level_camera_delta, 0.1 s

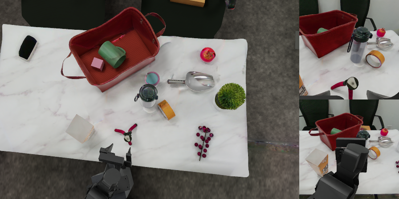R -120 1332 19, 22 41 89, 98 -6 -21, 73. Camera 1534, 0 99 17, 100 0 0

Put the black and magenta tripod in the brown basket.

R501523492496500503500
